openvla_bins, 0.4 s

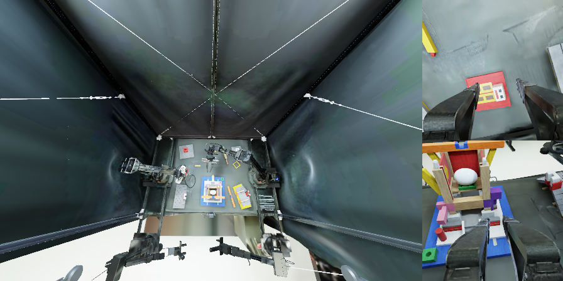R -19 275 1064, -13 97 -21, -99 -13 3, 14. L -240 324 1118, 26 37 89, -32 90 -28, 44. Camera 1234, 1 -43 -90

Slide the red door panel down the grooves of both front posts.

128 128 128 128 128 128 58 103 125 143 116 78 116 179
